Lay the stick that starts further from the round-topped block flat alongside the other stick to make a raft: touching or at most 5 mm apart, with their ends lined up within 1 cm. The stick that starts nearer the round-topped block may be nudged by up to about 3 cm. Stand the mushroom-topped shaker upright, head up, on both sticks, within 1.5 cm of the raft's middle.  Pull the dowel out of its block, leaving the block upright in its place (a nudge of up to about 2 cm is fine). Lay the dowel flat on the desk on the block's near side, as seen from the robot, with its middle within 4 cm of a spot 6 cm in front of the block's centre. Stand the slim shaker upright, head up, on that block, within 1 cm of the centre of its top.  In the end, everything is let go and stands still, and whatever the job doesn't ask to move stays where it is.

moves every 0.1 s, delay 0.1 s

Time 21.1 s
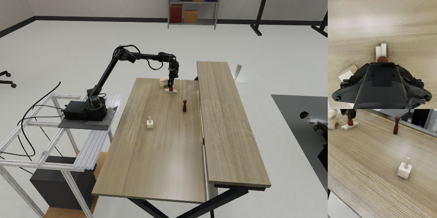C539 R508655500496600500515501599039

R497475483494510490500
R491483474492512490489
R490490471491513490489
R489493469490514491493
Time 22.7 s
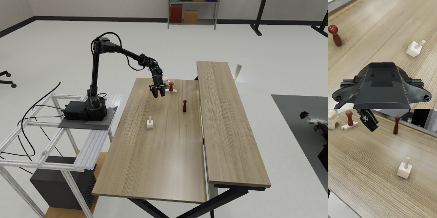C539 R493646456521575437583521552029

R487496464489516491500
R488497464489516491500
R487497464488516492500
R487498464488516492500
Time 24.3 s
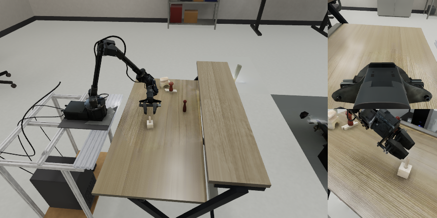C539 R482647426501541409600501501029

R496503492497505499500
R497501494499503500500
R498499496
R499499496
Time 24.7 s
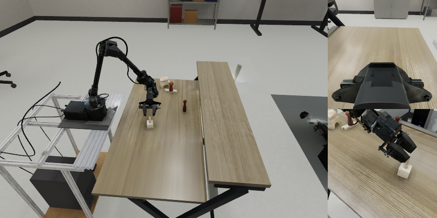C539 R481648424499539408600499498029

R499499497
R498499496
R499499498
hold
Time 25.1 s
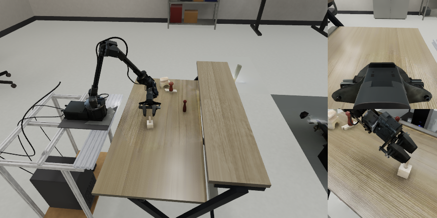C539 R481648424498539408600499497029

hold
hold
R501510500
R502520500500499500500
R502522500
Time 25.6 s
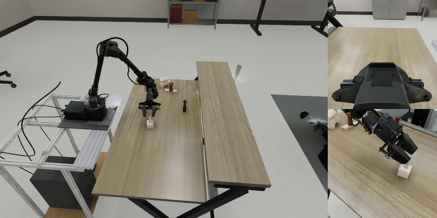C539 R481650423497538408600500497029

R502519500501499500500
R502510500501500499470
R502504500501500499470
R501502500500500499484
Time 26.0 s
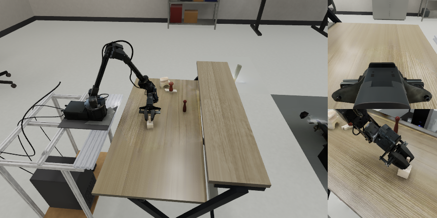C539 R481655423497537407600501497012

R501502500500500499493
R501502501501500499493
R501501501501499499493
R499494501500500500493
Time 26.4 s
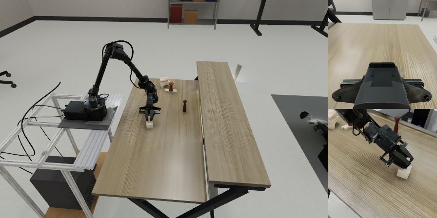C539 R481655423497537407600500497008

R498487502500500501493
R499480503
R501474504
R501482503
R500492502
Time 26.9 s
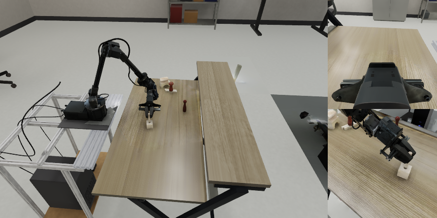C539 R481650423497537407600501497008

R499497502
R499497502
R499497502
R500497502
R500498501
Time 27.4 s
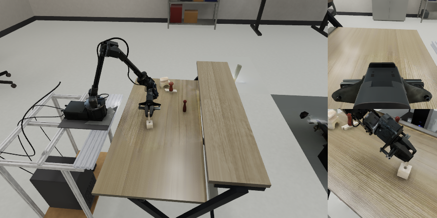C539 R481649423497537407600501497008

hold
hold
hold
hold
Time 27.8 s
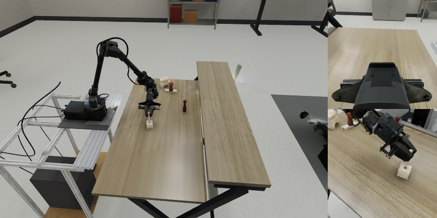C539 R481648423497538407600501497008

R495502499509500500493
R489504499517500499493
R487504498520501497493
R485504497520502499493
R487504497520501498493
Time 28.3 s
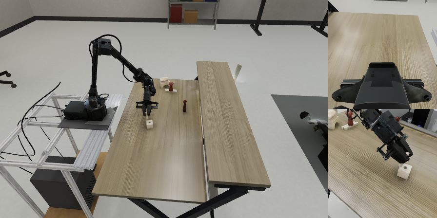C539 R478650424497557418600502498008

R487504497520501497493
R487505497520501498493
R487504497520502498493
R488505497519502498493
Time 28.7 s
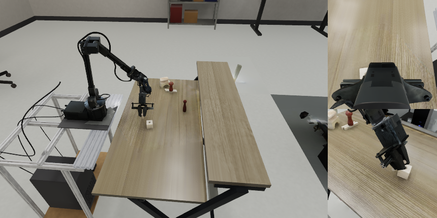C539 R473652425498579438600502499008

R489506497519502497493
R489508497519502498493
R489509497519503498493
R491510497519503498493
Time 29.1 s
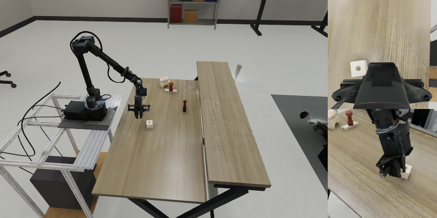C539 R469655426499593464600501499008

R491510496519503499493
R491512496519503499493
R492514496519504500493
R494510495511504500493
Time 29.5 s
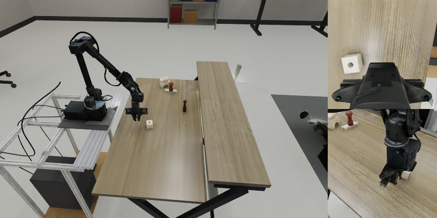C539 R467658427501600496600499500008

R495510495511503501493
R497512498517501500493
R497510496512503501493
R497510495505504502493
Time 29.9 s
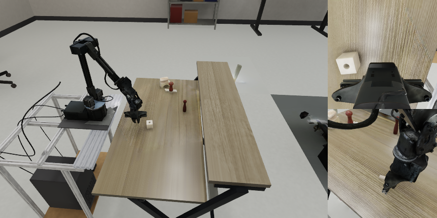C539 R465662426502599513600498498008

R499509498504502501493
R500510498505501500493
R499510498505501500493
R499511497504502501493
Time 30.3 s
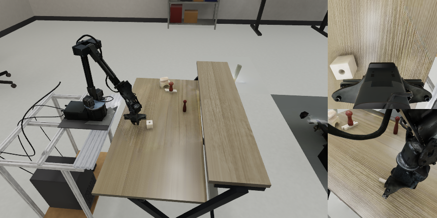C539 R465664427502598519600499498008

R500508497502502501493
R500505497
R500503498
R500503498
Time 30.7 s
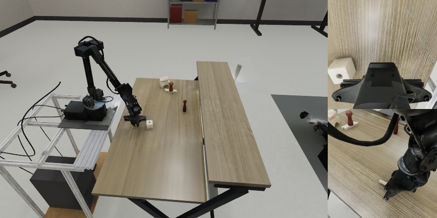C539 R465665427501598521600499497008

R500502498
R500502498
R500502498
hold
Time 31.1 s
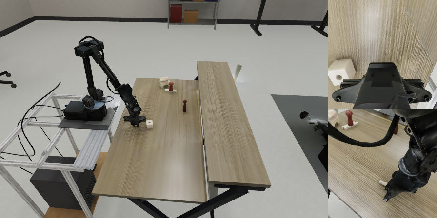C539 R465666426501598521600500497008

hold
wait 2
R500500500500500500514
R500500500500500500514
R501500500500500500511
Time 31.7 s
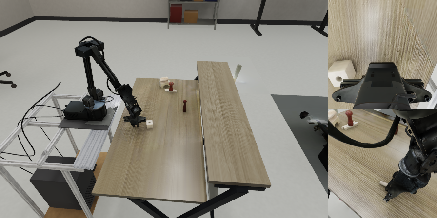C539 R465666426501598521600500496014

hold
hold
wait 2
R502480504499499500500
R505460508498498500500
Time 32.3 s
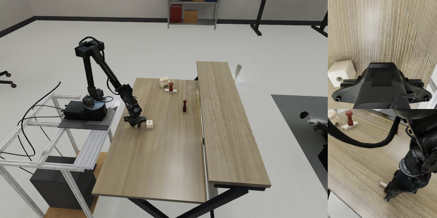C539 R465665426501598522600500496020

R521457512496498498518
R535464517495498498518
R537479521496496499510
R535488521496496499500
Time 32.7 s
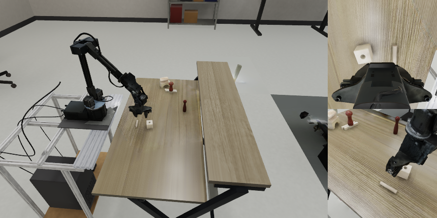C539 R474652429502598518600499493037

R527495519497497502500
R528496519497497502500
R530497519497498502500
R528497518497498501500
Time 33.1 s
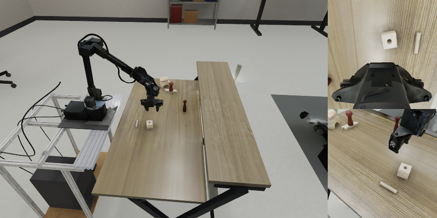C539 R488648436503599513600498494037

R528498518497498502500
R530497519497498502500
R528498518497498501500
R527498519497498501500
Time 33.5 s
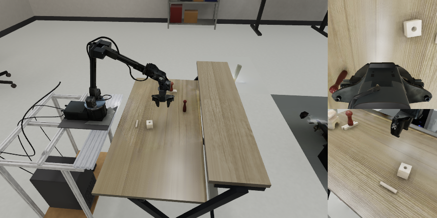C539 R499646440502599510600498495037

R530497519497499501500
R528498518497499501500
R527499518497499502500
R524500517497499502500
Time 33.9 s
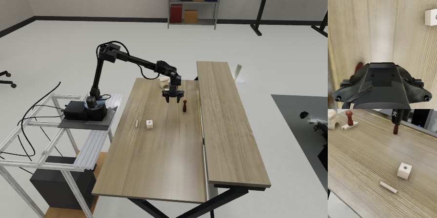C539 R512644446501600507600499495037

R522500515497499501500
R517501513497499501500
R509501509
R506504507
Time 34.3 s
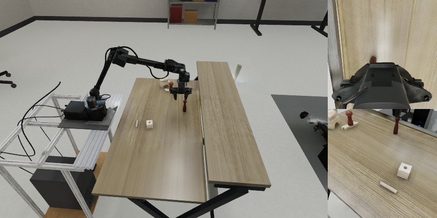C539 R519644450502600504600499496037

R507504507
R508504507498500501500
R506504508
R505503507
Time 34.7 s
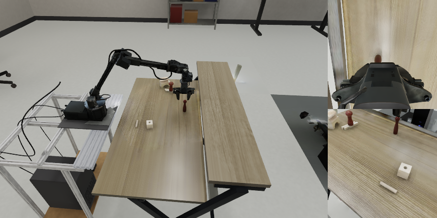C539 R522645452501600504600499496037

R505503506498500501500
R505504506
R504503507
R501502505
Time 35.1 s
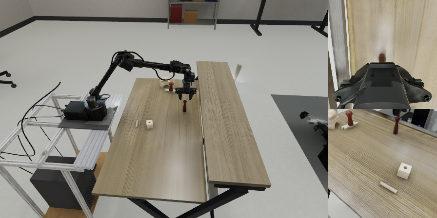C539 R525646453501600503600499496037

R499501504
R498500503
R498500502
R498500503
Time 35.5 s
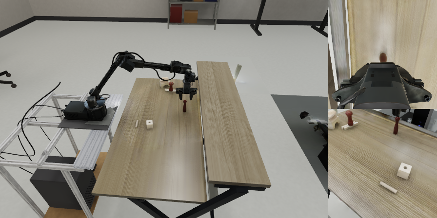C539 R525647453501600502600499496037

R498500502
R499500502
hold
hold
